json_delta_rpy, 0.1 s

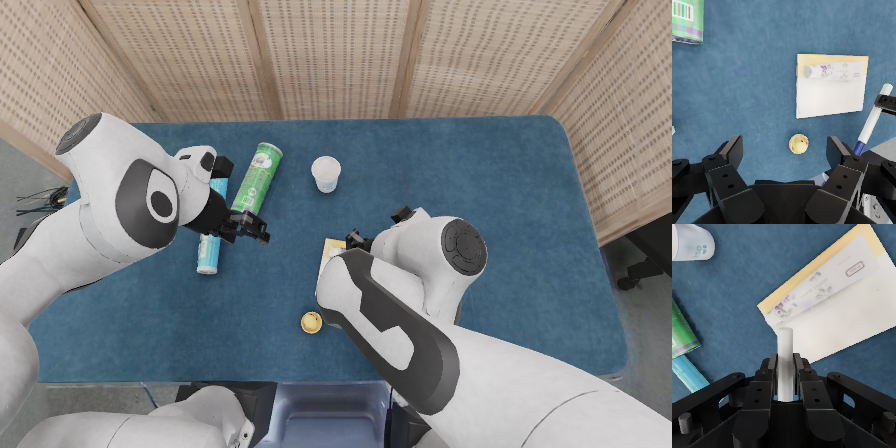R 353 -9 166, 14 37 -92, -57 -73 -38, 13. L 351 204 226, -3 -40 -92, -3 -92 40, 74. Camera 158 1 878, 35 6 -93, 15 -99 -1

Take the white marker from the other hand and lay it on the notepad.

{"right": {"position": {"x": -1.4, "y": -6.7, "z": -5.3}, "rotation": {"roll": -0.9, "pitch": 0.8, "yaw": -3.3}, "grip": 0.01}, "left": {"position": {"x": 4.6, "y": 12.5, "z": -2.3}, "rotation": {"roll": 1.1, "pitch": 0.2, "yaw": 0.5}}}
